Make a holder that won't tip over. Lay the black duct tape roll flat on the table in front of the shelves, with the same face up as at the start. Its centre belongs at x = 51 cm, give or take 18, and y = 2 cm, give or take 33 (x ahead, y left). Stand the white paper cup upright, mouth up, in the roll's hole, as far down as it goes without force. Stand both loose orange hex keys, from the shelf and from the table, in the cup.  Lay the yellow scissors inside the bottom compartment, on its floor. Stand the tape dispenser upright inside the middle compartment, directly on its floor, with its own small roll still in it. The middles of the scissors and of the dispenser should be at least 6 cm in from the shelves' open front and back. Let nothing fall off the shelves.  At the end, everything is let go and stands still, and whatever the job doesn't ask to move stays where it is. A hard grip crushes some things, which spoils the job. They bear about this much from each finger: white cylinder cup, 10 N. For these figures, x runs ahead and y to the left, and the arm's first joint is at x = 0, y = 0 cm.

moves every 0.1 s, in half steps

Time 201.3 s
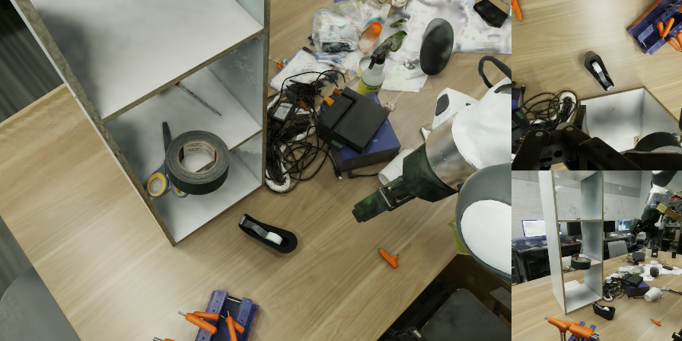C563 R544657313469595502418474449088e620582205

R488506508502500501481
R474510518504500501481
R437524542509498503485
R406538561514496504500
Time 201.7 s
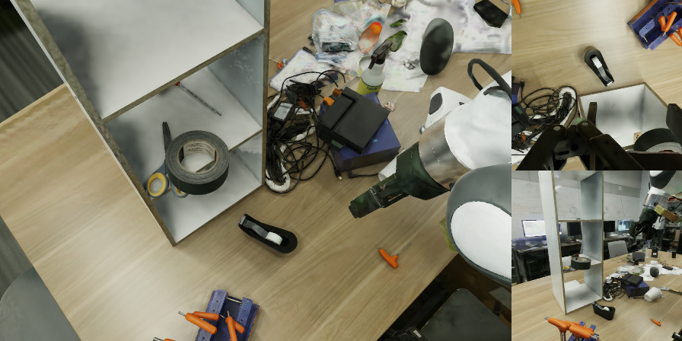C563 R540658316468595505419475448069e619581208

R376550581516496506500
R359558594517494508500
R352558605519494507500
R350558612519494507500
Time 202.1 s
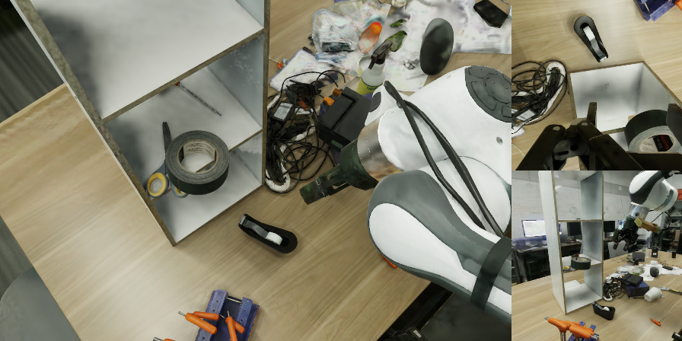C563 R522667326464592513420477444070e608579220

R348558614520494504500
R346556615521492506500
R352552611521492506500
R359550607519494507500
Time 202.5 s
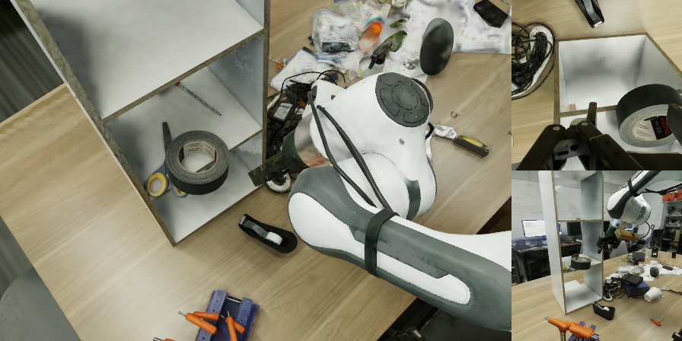C563 R501675340461590522422481440070e592581234

R382540594516494506500
R403530579514496504500
R428516561509496503500
R449506545507496504500
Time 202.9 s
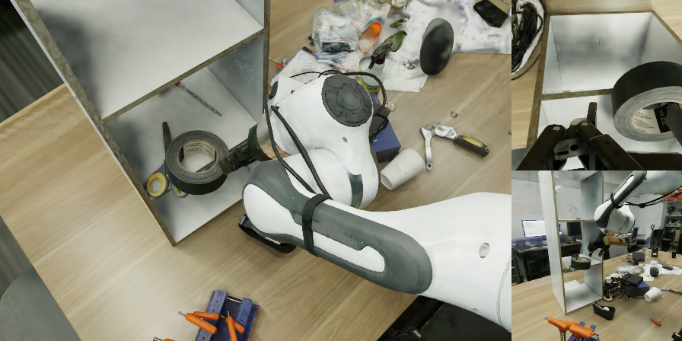C563 R489681349460588526423484438070e580585243

R465498531506498505500
R477492521505498503500
R484492515
R486492510
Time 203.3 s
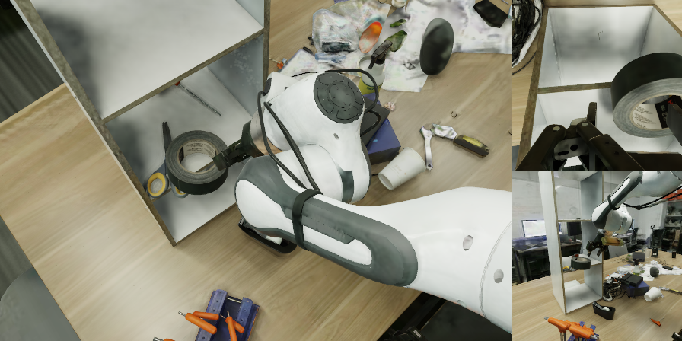C563 R487681351460588527424484437070e578587245

R488494510
R488496510
R490496509
R492498507
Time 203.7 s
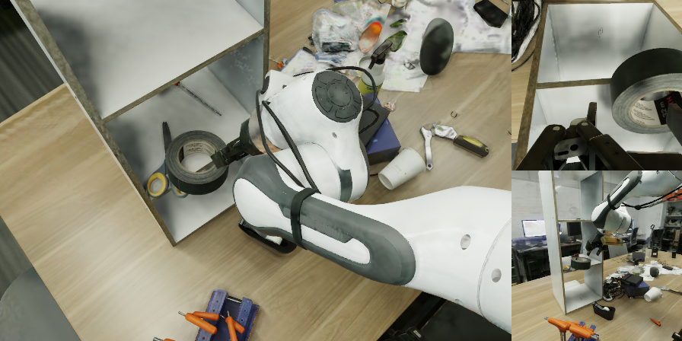C563 R486681352459587527424484437070e578587245

R495500504
hold
hold
hold
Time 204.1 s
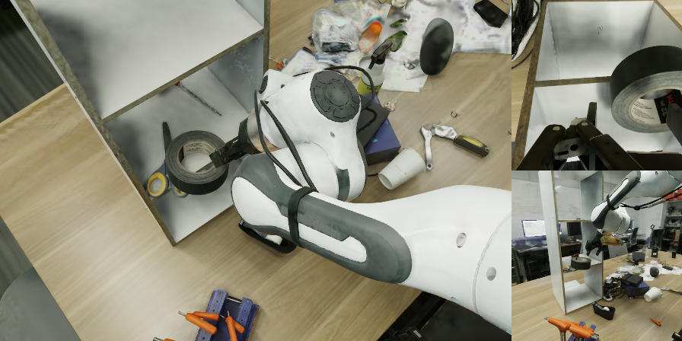C563 R485681353459587527424484437070e577587246

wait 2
R489506514
R479512527499500502500
R468522541
R463530551
R466540548
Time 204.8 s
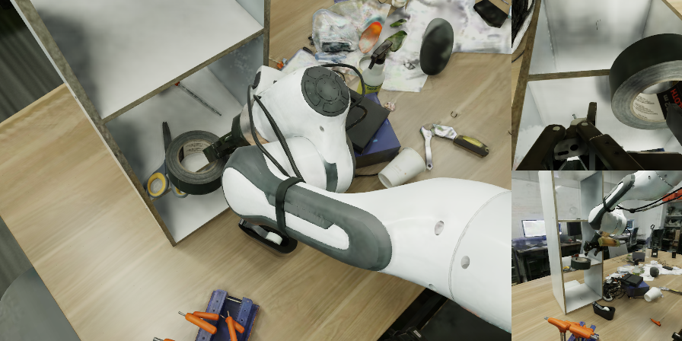C563 R481683357458586527424483437070e573590249

R470548540
R476550530
R480548523
R484538517
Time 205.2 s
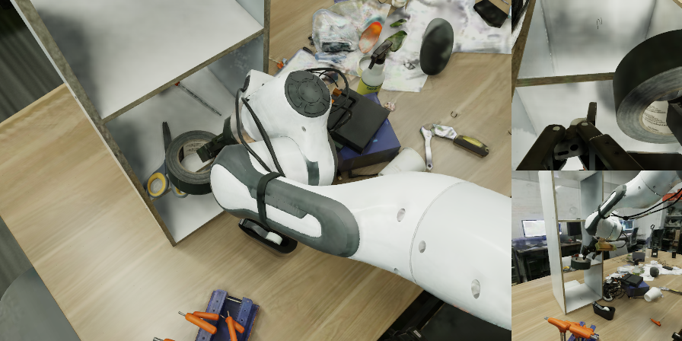C563 R477691360458587527424483437070e569594254

R489530514
R495518510
R498506509
R500500508499500502460
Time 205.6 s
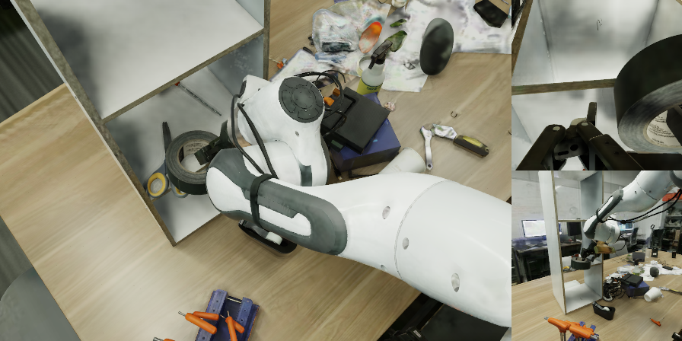C563 R476694361458587527424483437068e567596255

R502496508499500502460
R502498506499500502460
R504500505499500502460
R503500503500500500460
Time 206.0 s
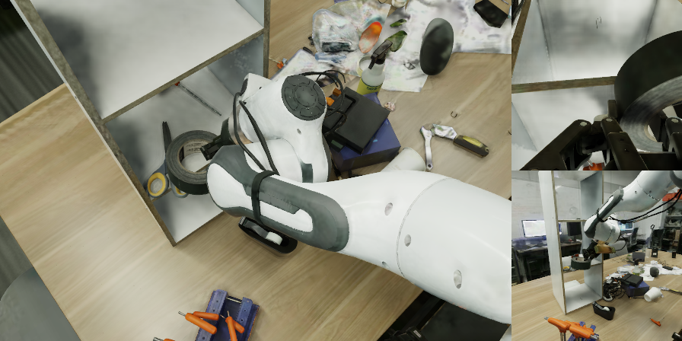C563 R476694361457586527425482437033e567596256

R502500501500500500465
R502500501500500500469
R502500501500500500469
R502500501500500500469
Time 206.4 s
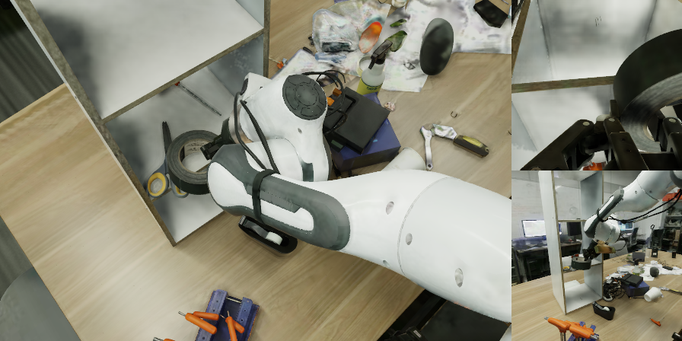C563 R476694361457586527425482437031e567596256

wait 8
R499490498
R499478498
R512458484499502498490
R522438468499506498490
R558442428501514498490
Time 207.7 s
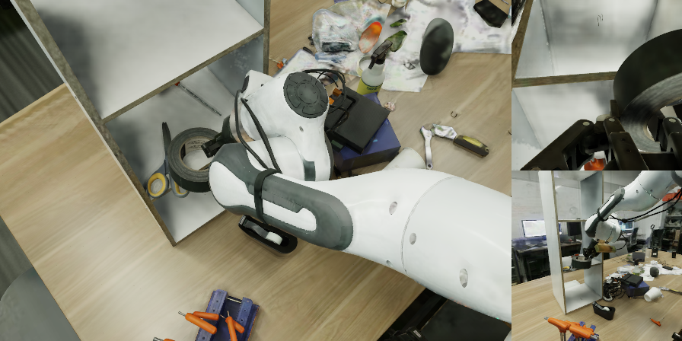C563 R477691362458586528424483437031e569595254

R592454387499522496490
R627488372501532496490
R648516373501540496490
R659550405501546496490
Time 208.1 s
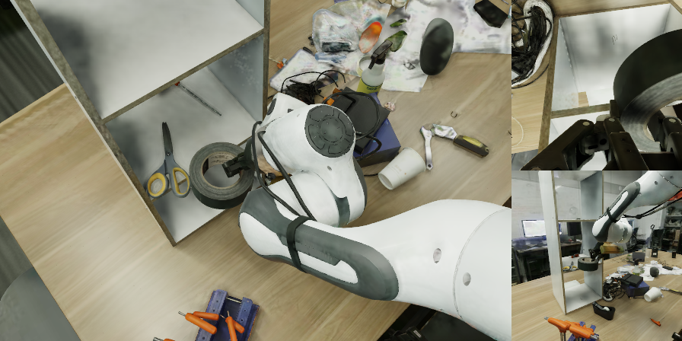C563 R492692350466588535415488449031e576587245

R660574434499548498490
R651586461499548498490
R640592479502548499490
R628592487502548499490
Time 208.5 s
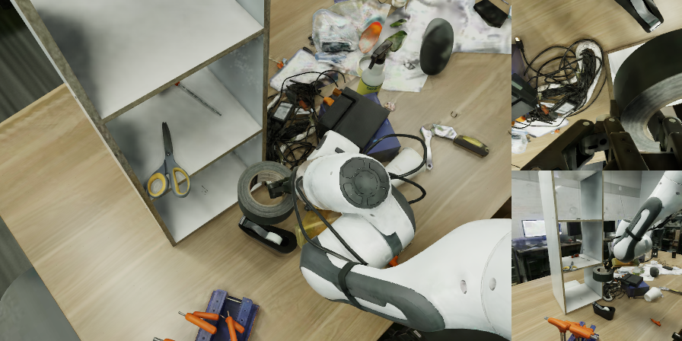C563 R517707346480589542405492470031e580586243

R619598494502550499490
R615602499502550499490
R612606506502550499490
R612610511503548497490
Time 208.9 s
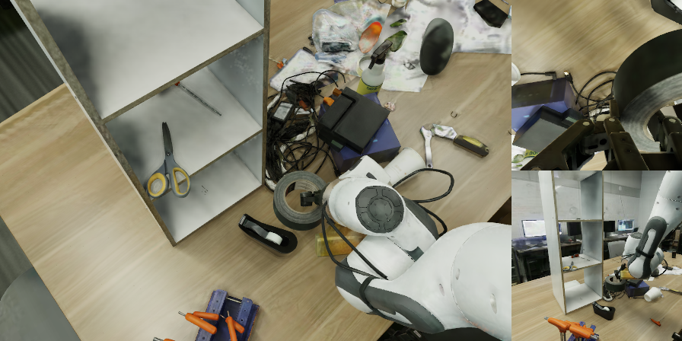C563 R537724346493590544400495494031e572590246

R610616513503548497490
R605624515503548497490
R597632517503548497490
R576632517503544497490
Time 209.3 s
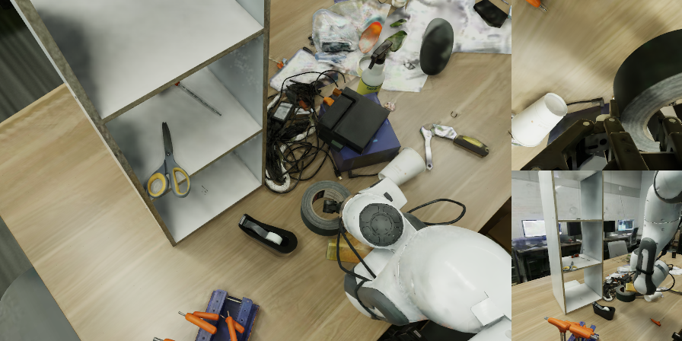C563 R555744347507590543401500517031e559601253

R554632519503540497490
R523606520504532501490
R504584520507524502490
R494546521507516504490
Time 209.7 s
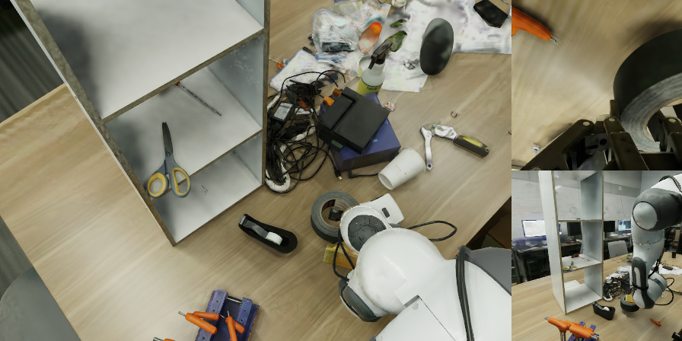C563 R561761347516590541405503531031e549614260

R489516520506510505490
R491496517506506505490
R490484515504506507490
R493482511504506507490
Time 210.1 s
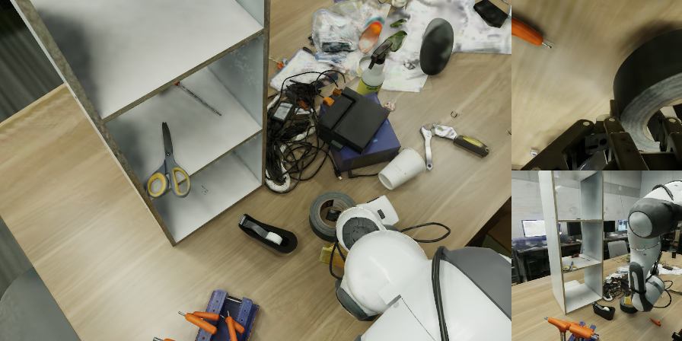C563 R560764348517589542405503532031e546618261

R494484508504506505490
R495486504504504505490
R496486501
R498488499
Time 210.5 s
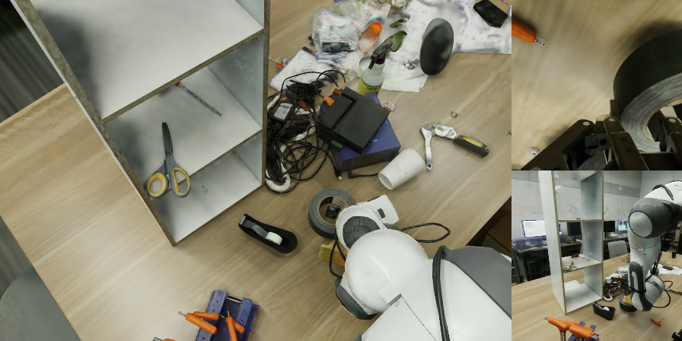C563 R559763349516589543406500534031e546618261

R499490496
R501492496
R505496494
R507498494
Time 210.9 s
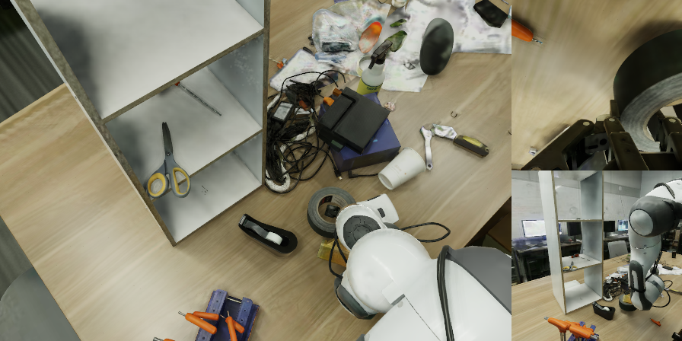C563 R559762349515589543406499534031e547617261

R505500494
R503500497
hold
hold
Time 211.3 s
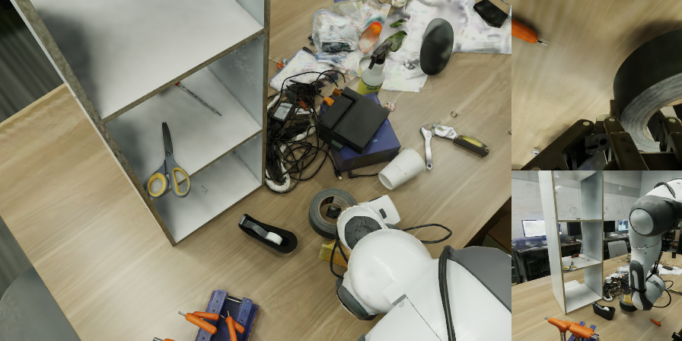C563 R560762349516589543406500535031e547617261

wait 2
R498514501498500501490
R496528501499500502490
R496542501
R497556503498500507490
R498564507500500506490
R497566511500502506490
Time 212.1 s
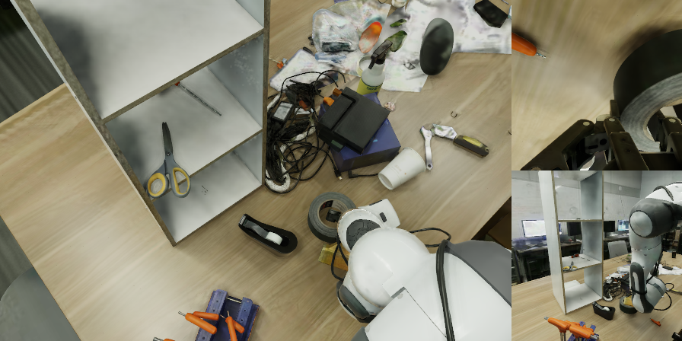C563 R560766347514590542406498535031e548619263

R496554514
R494542514
R491530513
R491524511
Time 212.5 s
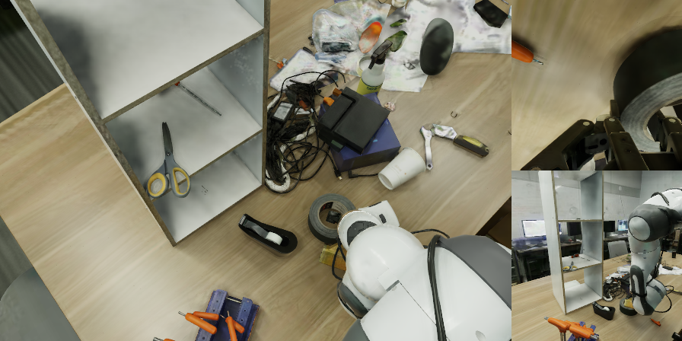C563 R560769348513590542406498534031e547622266

R493522511
R492524509
R496522507
R498518507
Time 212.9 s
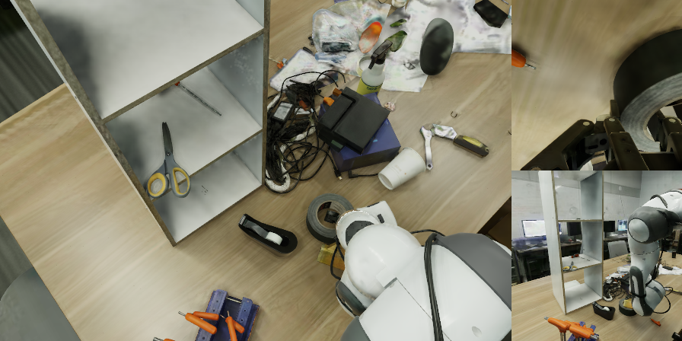C563 R559771349513590542406497535031e547623267

R499510504
hold
hold
hold
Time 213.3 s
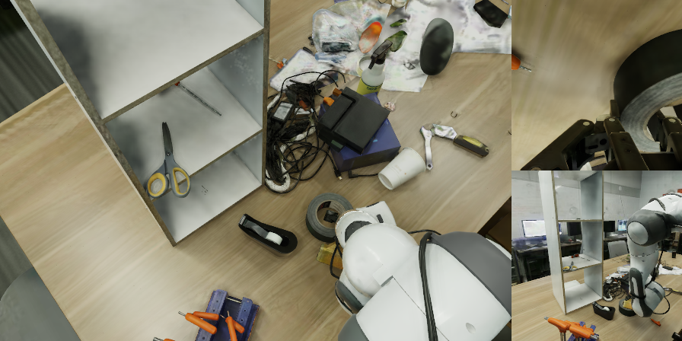C563 R559772349512590542407496535031e547625268

R501498498
R501496498
R501496498
R501496498
R501496498
R501498498
R501498498
R501498498
R501498498
R501498498
R501498498
R501498498
R501498498
R501498498500500500531
R501498498500500500531
R501498498500500500531
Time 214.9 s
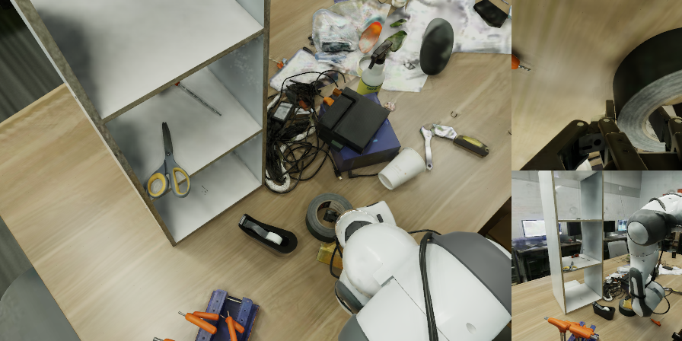C563 R559772350512590542407496536044e547625268

R501498496500500500523
R503502495498498499513
R505504494
R503504497
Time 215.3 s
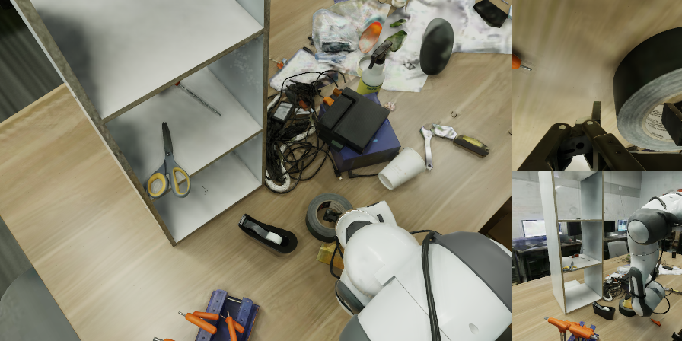C563 R559772349512590542407496536062e547624267

R501504498
hold
hold
hold
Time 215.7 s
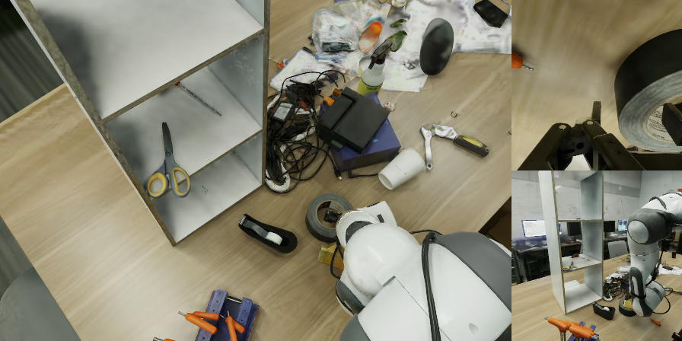C563 R559772349512590542406496535062e547624267

hold
hold
hold
hold
hold
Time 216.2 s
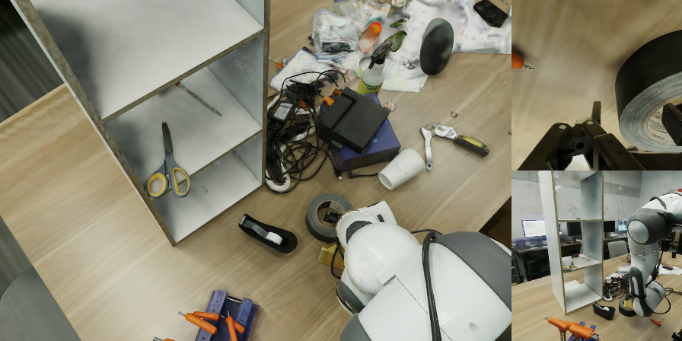C563 R559772349512590542406497535062e547624267

hold
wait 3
R496472495
R494444487
R493414477
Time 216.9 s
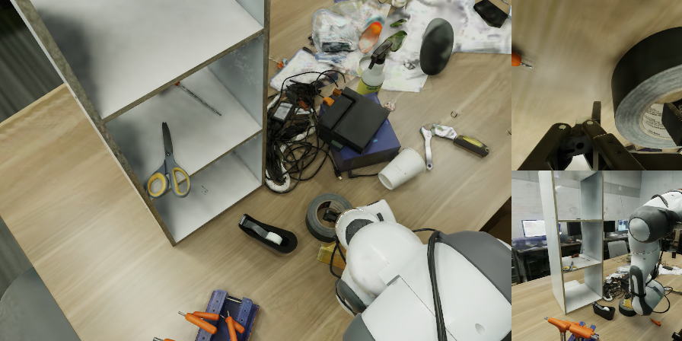C563 R558769349512590542406496535062e548621266

R496392466
R485380456500496500500
R474378449500492500500
R442374444500480500485
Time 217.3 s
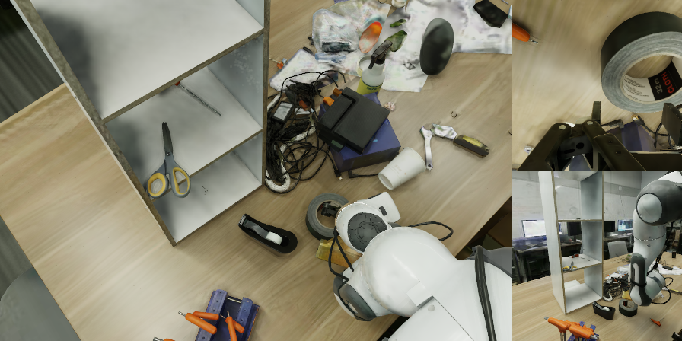C563 R554754347510590543405496532061e552609257

R412372443498468501485
R385372444501460502488
R373374446501454504500
R371378451503452503500
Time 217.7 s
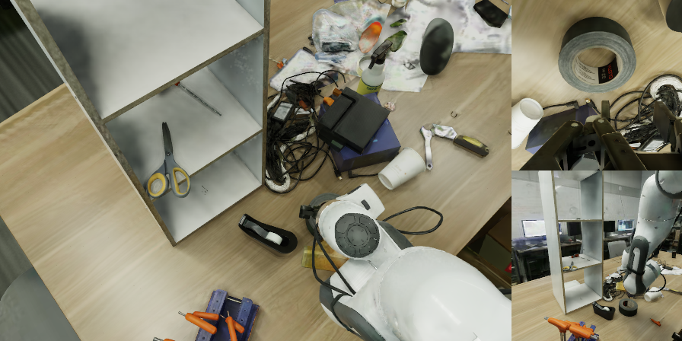C563 R536735342500589545401494511047e558597244

R373382452503450503500
R372384455505450503500
R371384459507450502500
R366382465511450501500
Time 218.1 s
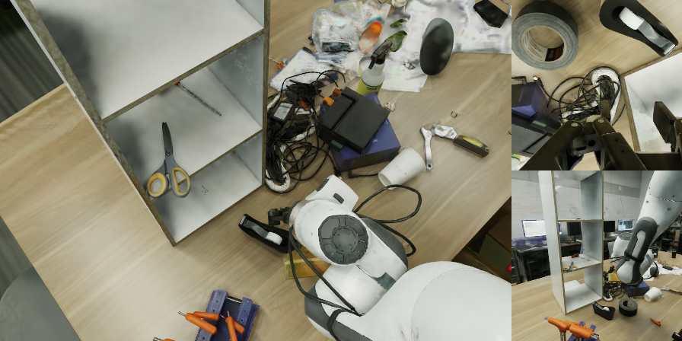C563 R515718336486588546401493484047e567589236

R363382468513450502500
R358386478515452502500
R354392487515454502500
R349402512516456499500
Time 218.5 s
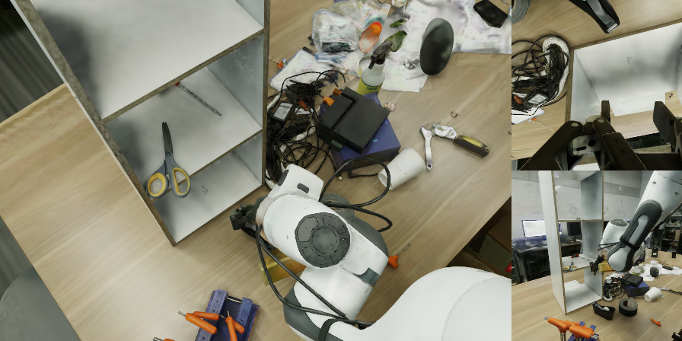C563 R493701333473584547409493460047e572586234

R342412530518458499500
R343432561516464499500
R344452586516468499500
R356482604514476498500
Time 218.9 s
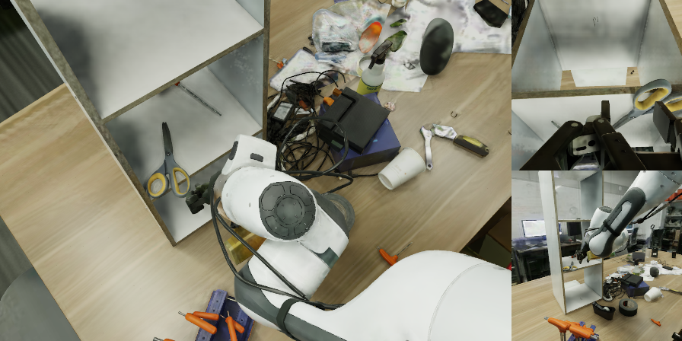C563 R472686340462580547419496442047e570588238

R365508613512482498500
R387530598508488498500
R405538580506492498500
R429538550
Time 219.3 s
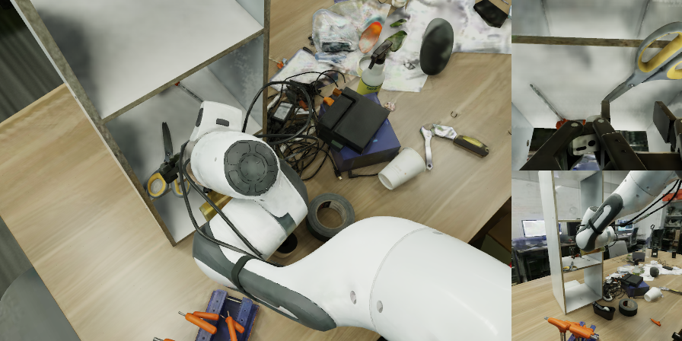C563 R460684353460578549423500436047e562595246

R449534526
R462530507
R470528498
R474526497
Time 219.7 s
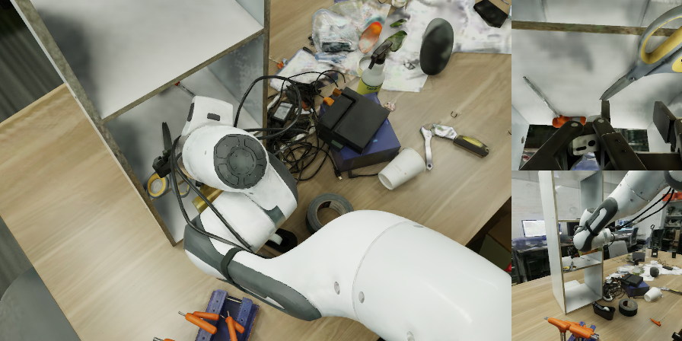C563 R457685356460577549424501436047e559598248

R478528496
R480526497
R485520498
R490508501
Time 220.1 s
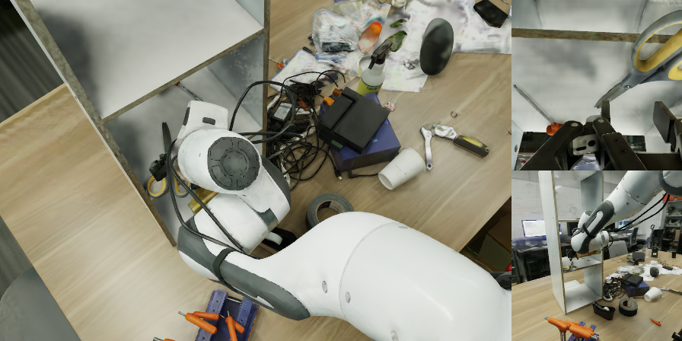C563 R455689355460578548424500436047e557600249

R496500499
R500494500
R502494499
R504494499
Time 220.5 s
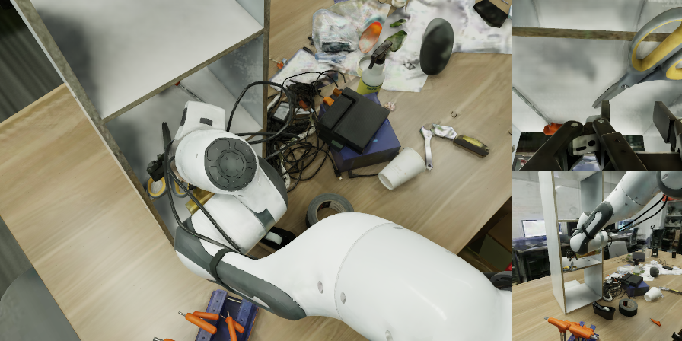C563 R454689356460578548424500435047e556600249

R504496499
R506496498
R506498498
R504498499
R503498497
